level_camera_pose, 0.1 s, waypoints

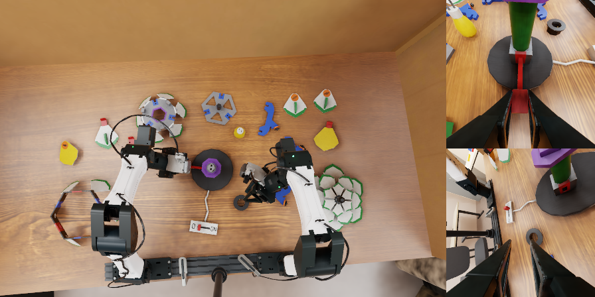R 91 990 -22, -67 66 -35, 23 63 75, 28. L -118 1075 71, 72 68 -10, -12 -2 -99, 22. Camera 1115, 1 99 12, 100 -1 0
R523747244433566465523563575028 L471769268572568490488498401022

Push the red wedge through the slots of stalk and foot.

R523748244434566465523562575028 L476765269574567490486500401000
